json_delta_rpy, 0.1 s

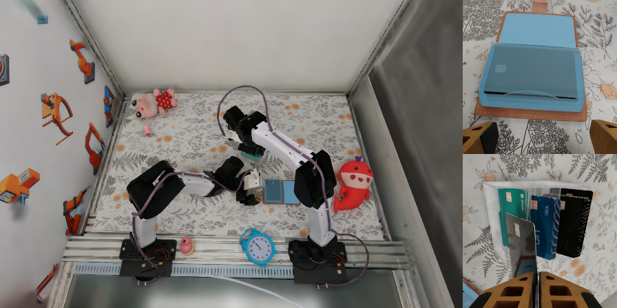R 383 -81 131, 37 -19 -91, 84 -36 41, 2. L 221 -102 31, -1 -82 -57, -100 -3 5, 66. Camera -118 -12 946, 48 2 -87, 2 -100 -1

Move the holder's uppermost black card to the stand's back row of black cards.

{"right": {"position": {"x": -0.3, "y": -0.2, "z": -0.4}, "grip": 0.00}, "left": {"grip": 0.71}}
